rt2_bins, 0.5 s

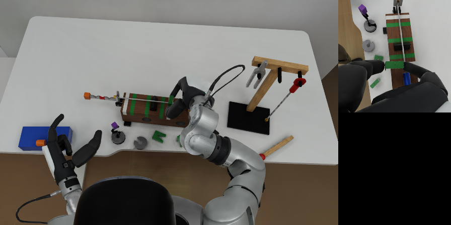R 363 -78 180, 17 47 -87, 97 -25 6, 29, tips -10 88 192, -11 134 194, -17 98 120, -37 101 116, -58 102 120. L 309 198 136, 92 -39 0, 39 91 15, 102, tips -6 42 204, -4 162 209, 5 92 125, 26 97 121, 46 101 126. Camera -22 -13 868, 45 -7 -89, -5 -100 5

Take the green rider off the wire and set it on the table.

0 105 91 108 130 135 108 225 128 128 128 128 128 128 128 128 128 128 128 128 128 128 128 128 128 128 128 128 128 0 128 128 128 128 128 128 128 128 128 128 128 128 128 128 128
